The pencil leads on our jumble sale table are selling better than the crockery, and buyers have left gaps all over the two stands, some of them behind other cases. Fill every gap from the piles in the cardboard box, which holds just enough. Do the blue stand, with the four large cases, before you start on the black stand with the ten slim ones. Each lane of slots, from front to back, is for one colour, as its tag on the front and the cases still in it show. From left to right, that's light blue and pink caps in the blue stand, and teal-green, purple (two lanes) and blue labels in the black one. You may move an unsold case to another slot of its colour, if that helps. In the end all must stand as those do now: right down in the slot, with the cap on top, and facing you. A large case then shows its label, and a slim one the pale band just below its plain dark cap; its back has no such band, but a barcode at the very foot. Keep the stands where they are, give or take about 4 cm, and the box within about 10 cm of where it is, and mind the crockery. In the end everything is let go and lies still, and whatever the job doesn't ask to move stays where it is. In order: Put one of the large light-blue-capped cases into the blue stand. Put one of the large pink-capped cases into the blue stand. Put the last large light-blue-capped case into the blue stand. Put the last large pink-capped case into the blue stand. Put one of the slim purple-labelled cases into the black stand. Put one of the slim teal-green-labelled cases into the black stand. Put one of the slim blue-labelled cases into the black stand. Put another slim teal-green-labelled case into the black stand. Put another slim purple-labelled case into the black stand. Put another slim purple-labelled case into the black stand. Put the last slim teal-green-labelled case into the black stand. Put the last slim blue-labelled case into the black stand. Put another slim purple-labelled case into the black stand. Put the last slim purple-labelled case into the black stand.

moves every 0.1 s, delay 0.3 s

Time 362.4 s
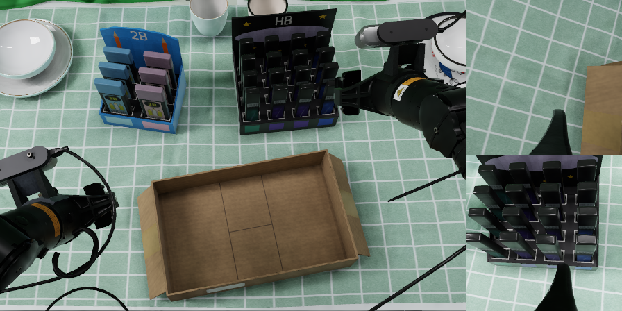C566 R545662352477577560597514519064 L451674305504589546593480530064

hold
hold
hold
hold
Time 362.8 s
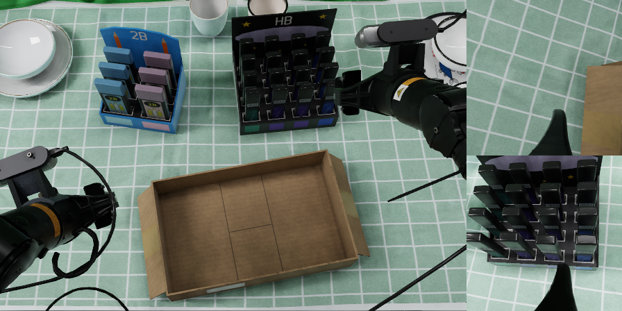C566 R545662352477577560597514519064 L451674305504589546593480530064

hold
hold
hold
hold
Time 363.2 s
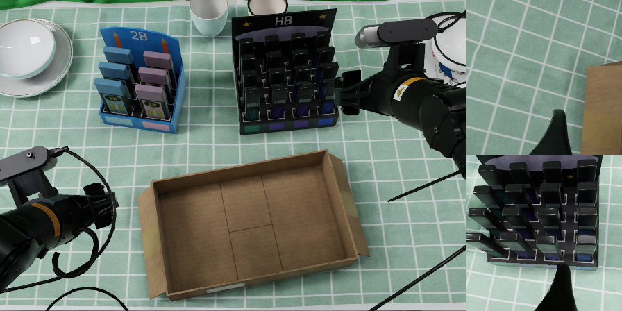C566 R545662352477577560597514519064 L451674305504589546593480530064

done
